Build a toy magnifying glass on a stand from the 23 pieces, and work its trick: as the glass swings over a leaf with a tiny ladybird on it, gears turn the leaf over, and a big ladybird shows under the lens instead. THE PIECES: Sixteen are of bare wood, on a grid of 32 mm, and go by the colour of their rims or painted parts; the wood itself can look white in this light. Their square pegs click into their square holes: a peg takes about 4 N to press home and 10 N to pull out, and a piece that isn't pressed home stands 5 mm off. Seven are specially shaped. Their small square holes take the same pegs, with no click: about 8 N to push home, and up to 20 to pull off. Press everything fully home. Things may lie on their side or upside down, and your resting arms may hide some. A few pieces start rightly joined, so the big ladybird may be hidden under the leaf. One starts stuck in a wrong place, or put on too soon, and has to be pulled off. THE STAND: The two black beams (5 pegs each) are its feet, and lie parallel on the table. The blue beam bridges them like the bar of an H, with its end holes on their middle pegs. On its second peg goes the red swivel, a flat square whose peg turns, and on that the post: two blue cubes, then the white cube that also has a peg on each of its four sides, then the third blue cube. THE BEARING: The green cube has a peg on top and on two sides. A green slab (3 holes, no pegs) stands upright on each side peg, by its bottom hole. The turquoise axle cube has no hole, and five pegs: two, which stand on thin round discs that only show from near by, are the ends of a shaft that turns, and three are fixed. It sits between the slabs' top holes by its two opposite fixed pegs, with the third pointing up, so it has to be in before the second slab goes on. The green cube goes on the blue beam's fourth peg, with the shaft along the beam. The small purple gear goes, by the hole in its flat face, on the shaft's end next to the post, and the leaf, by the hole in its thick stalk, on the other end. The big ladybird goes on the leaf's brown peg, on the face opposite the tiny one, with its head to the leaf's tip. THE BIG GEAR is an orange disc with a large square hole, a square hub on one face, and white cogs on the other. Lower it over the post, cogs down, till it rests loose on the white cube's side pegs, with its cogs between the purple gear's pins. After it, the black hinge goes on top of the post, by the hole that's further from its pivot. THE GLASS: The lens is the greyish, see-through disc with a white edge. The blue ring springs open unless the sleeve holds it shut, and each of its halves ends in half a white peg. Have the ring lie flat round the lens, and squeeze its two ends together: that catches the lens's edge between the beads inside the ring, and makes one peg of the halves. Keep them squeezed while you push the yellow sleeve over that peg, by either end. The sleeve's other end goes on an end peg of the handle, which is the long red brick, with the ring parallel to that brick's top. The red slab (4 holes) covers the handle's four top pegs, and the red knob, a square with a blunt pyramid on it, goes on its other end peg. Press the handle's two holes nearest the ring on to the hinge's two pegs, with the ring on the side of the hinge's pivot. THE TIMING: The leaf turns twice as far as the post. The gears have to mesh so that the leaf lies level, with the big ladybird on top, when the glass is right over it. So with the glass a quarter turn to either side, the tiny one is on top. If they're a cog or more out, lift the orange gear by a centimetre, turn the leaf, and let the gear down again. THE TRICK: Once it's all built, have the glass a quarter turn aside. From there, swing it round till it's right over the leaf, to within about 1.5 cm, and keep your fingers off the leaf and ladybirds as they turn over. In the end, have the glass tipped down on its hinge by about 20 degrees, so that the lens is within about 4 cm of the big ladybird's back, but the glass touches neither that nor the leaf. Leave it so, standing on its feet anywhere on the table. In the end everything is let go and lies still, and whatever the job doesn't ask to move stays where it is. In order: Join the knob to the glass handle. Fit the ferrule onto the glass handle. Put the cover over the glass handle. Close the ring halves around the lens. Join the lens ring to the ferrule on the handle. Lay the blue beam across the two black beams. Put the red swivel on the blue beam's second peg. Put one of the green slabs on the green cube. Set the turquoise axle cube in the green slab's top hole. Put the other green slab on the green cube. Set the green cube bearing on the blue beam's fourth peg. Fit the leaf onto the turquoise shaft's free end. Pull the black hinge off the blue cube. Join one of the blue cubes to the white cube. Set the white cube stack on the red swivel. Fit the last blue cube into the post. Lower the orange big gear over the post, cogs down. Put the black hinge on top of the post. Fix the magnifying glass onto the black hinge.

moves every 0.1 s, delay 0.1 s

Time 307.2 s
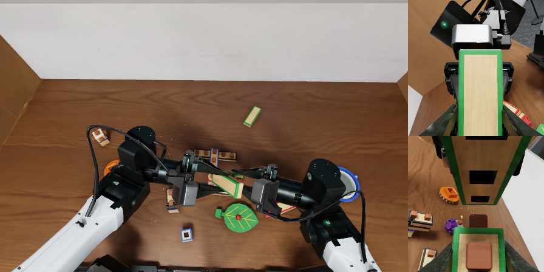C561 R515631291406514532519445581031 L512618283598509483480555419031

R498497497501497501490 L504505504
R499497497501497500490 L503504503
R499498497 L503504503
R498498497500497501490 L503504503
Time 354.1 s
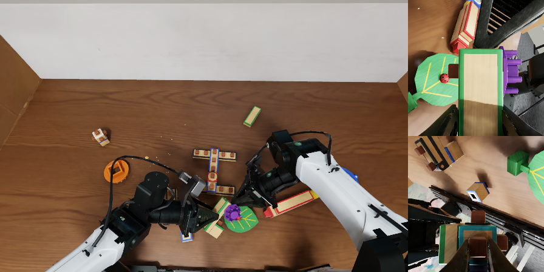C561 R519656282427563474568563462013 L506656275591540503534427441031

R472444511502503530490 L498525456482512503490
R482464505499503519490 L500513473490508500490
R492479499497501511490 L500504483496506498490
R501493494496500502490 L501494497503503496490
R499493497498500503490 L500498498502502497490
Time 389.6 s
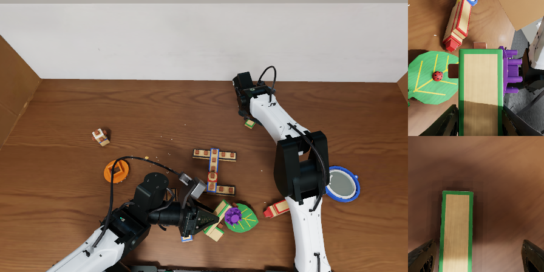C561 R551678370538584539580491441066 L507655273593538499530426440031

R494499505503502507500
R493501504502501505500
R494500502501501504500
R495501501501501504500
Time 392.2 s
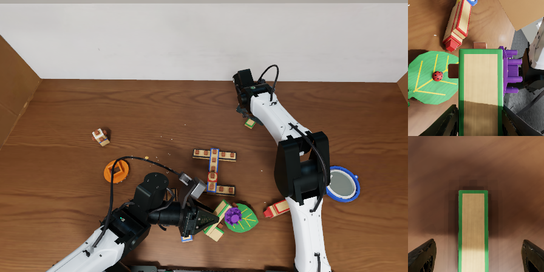C561 R548677372531586541580499440066 L507655273593538499530426440031

R502499500
R502499499
R502499499
R502499499
R502499499
R502499499
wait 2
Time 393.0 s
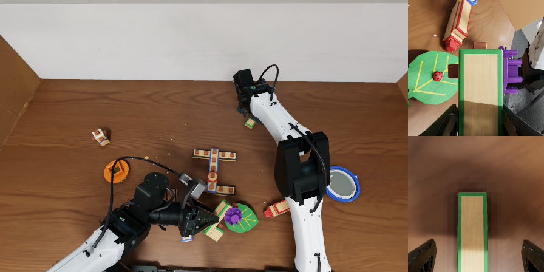C561 R549677372533585541580499440066 L507655273593538499530426440031

hold
hold
hold
hold
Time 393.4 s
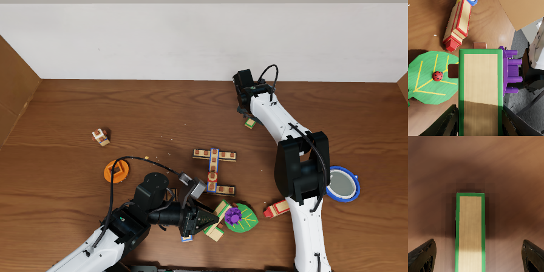C561 R549677372533585541580497440066 L507655273593538499530426440031

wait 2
R504503503500501499495
R509508506501501498495
R509513509501501499494
R509518507499501500500
R507521503497500500500
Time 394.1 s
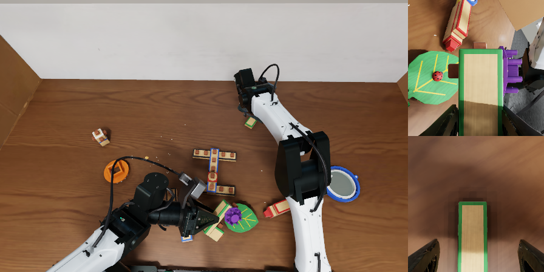C561 R551677374534583544580499440060 L507655273593538499530426440031

R505524503496500500500
R504526503496500501500
R503526504496500501500
R502521505497500501500
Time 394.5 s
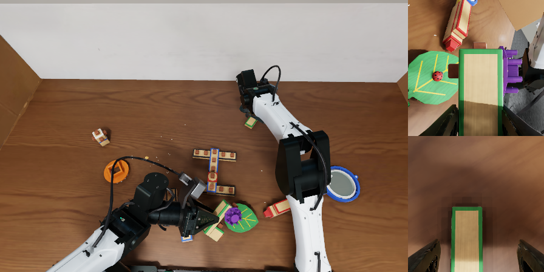C561 R552679374535584542579498439059 L507655273593538499530426440031

R501518506
R500516508
R500515509
R500513508
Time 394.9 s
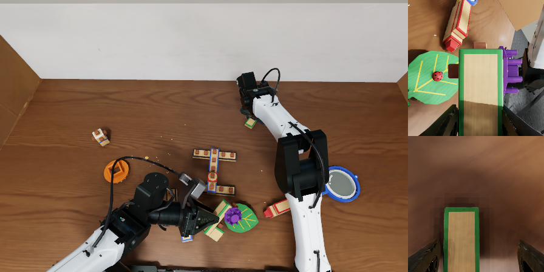C561 R553683374535584541579496439059 L507655273593538499530426440031

R500512506
R499510506
R498509506
R498509505
R498510505
R498510505
R498510505
R498510505
R498510505
R499510505
R498510505
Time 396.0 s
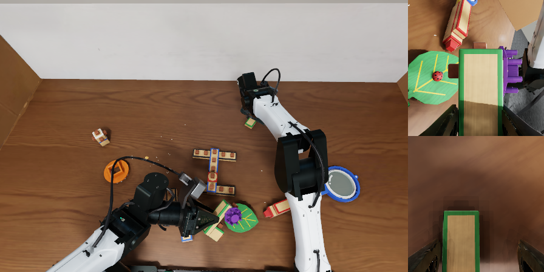C561 R554683375535584541579497439059 L507655273593538499530426440031

R499509504
R498506504
R499505504
R499506503
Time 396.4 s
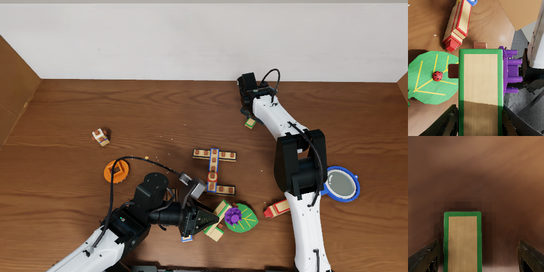C561 R554684375535584541579497439059 L507655273593538499530426440031

R499506503
R499506503
R499506503
R499506503
R499506503
R499506503
R499506503
R495510504499498504500
R492513505499497505500
R491514505498497506500
R493511503498498505500
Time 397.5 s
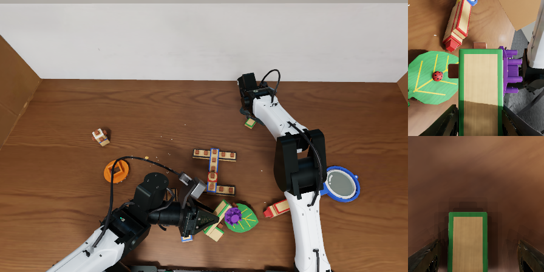C561 R553686376532585541580499440059 L507655273593538499530426440031

R495507502499499503500
R498505501
R503500500500501499500
R508495498501502496500
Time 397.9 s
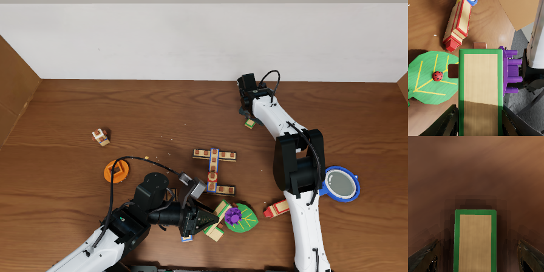C561 R551687377530586541581500441059 L507655273593538499530426440031

R508495498501502496500
R507496498500502497500
R505497498
R504497498
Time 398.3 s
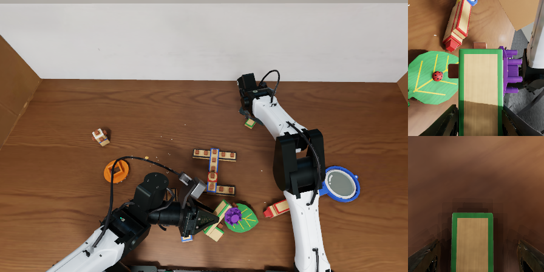C561 R552687377531586541580499441059 L507655273593538499530426440031

R504497498
R504497498
R504497498
R504497498
R504497498
R504497498
R503497499
R502497499
R501497500
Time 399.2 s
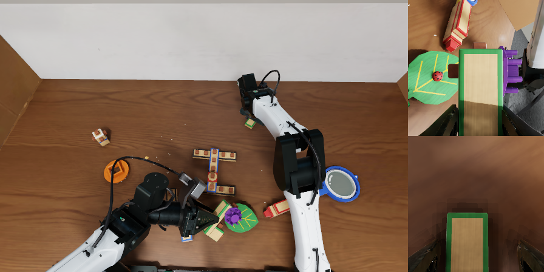C561 R553687376533585540580498440059 L507655273593538499530426440031

R501497500
R501497500
R501497500
R500497500
R500497500
R500497500
R500497500
R500497500
R494497500501499502500
R489498499500498504500
R485498499500498505500
R485498499500498505500
R487497500500498505500
R489497500501498504500
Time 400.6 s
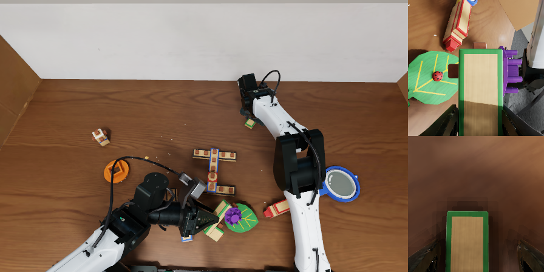C561 R553687376532586540580498440059 L507655273593538499530426440031

R492496501501499503500
R496496501501500501500
R499495501502500500500
R501495502502501499500
R504495501502501498500
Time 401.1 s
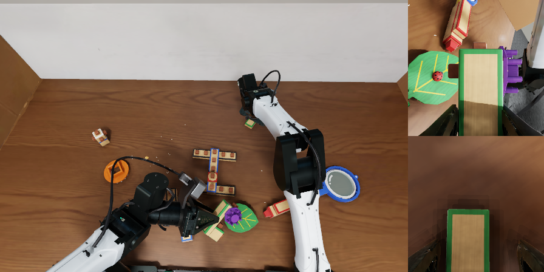C561 R553687376531586540580498441059 L507655273593538499530426440031

R503496501
R502496501
R501497500
R500497500
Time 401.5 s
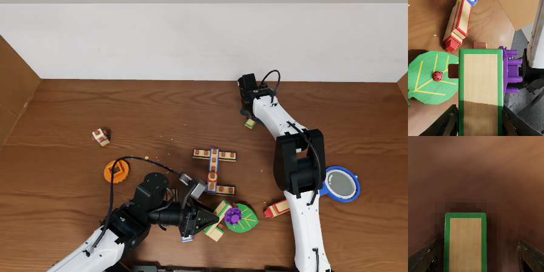C561 R553687376533586540580498440059 L507655273593538499530426440031

R500497500
R500497500
R500497500
R500497500
R500497500
R500497500
R500497500
R500497500
R500496501
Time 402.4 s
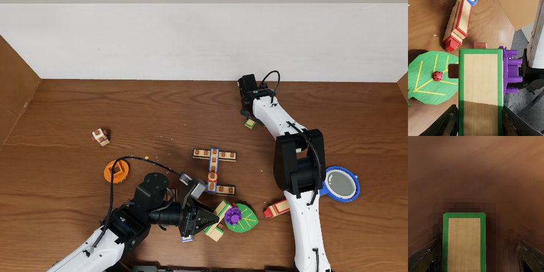C561 R553687376533586540580497440059 L507655273593538499530426440031

R500495501
R506497501501501497508
R512498502501503495508
R510498502501502495500
R507499501501501497500
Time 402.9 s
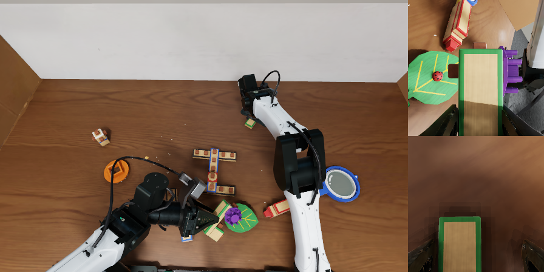C561 R555687376536584540579496439066 L507655273593538499530426440031

R498493496
R492486489499499499500
R488476487
R486467487
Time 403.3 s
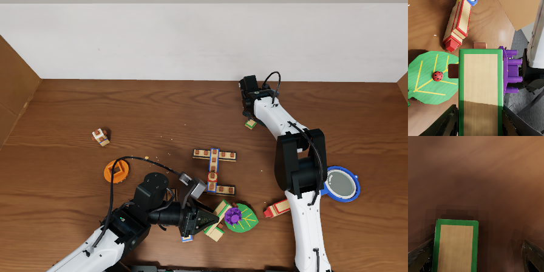C561 R557687374538584538578493438066 L507655273593538499530426440031

R485468493503500501500
R487476495503501501500
R491487497
R493493499
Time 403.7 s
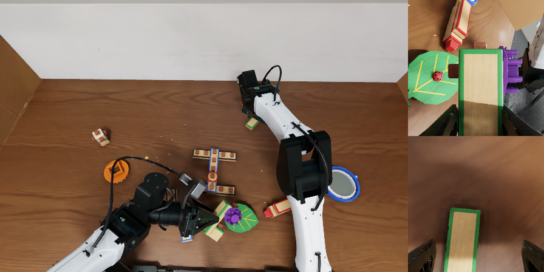C561 R555678372538584539578493438066 L507655273593538499530426440031

R492493500
R492493500
R492493500
R492493501
R492493500
R492493501
R492493501
R492493501
R492493501
R492493501
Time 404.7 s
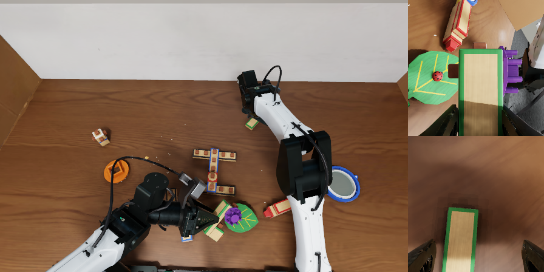C561 R555678371539584539578493437066 L507655273593538499530426440031

R493493502
R495493502
R497493503
R499493503
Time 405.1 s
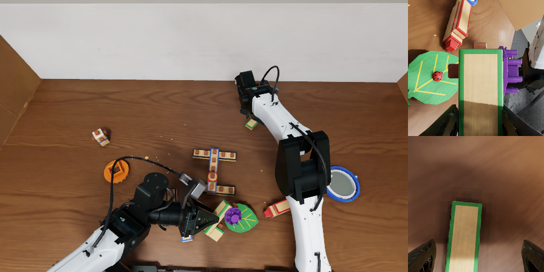C561 R553679371538584539578493438066 L507655273593538499530426440031

R499493503
R499493503
R499493503
R499493503
R499493503
R499494502
R499496501
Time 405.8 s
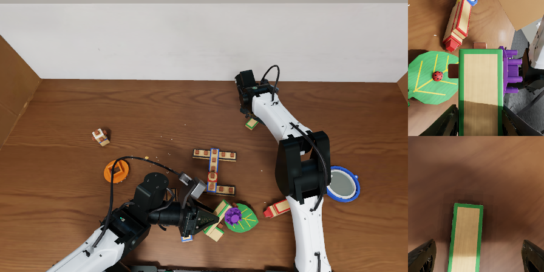C561 R553678372538584540578494438066 L507655273593538499530426440031

R499498500
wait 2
R495497496500501501500
R490495492500502503500
R482493486500504506500
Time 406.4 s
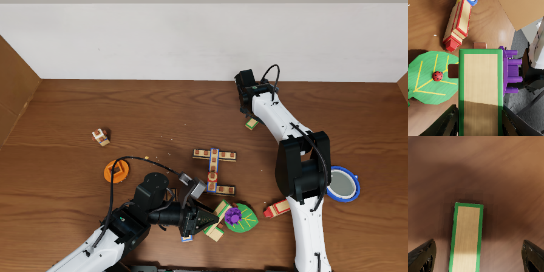C561 R552677371538584539578494437066 L507655273593538499530426440031

R477492482500505508500
R482507486498504507500
R489524490496503506500
R498529493495502504500
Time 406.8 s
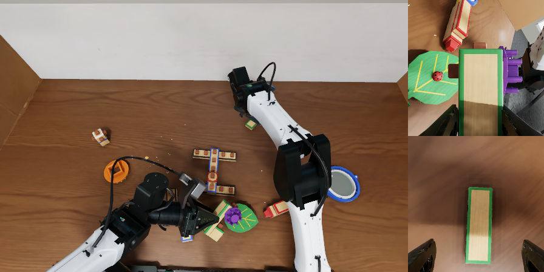C561 R546671369535584541576501434066 L507655273593538499530426440031

R502528495495502503500
R503527495495501502500
R502526494494500501500
R503526493494500501500
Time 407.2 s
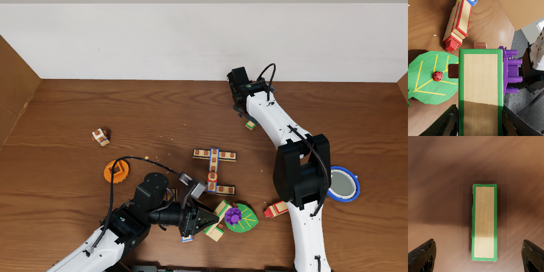C561 R545671369533585542575503433066 L507655273593538499530426440031

R503527493494500501500
R503527493494500500500
R503526493494500500500
R503526493494500500500
R503526493494500500500
R503526493494500500500
R503526493494500500500
R503523494495500500500
R503519496496500500500
